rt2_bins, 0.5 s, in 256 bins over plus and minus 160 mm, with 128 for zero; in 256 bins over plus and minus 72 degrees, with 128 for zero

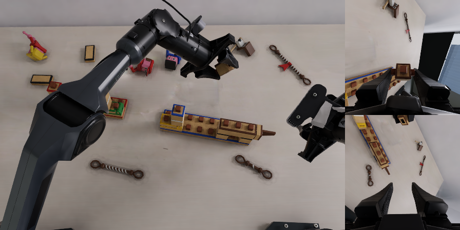R 250 -293 196, 57 3 -82, 68 -57 46, 47. L 412 -136 163, -3 -78 -63, -2 -63 78, 53. Camera -4 8 698, 47 -1 -88, -2 -100 0

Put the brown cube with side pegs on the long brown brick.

0 128 128 128 128 128 128 133 103 110 128 143 68 64 222
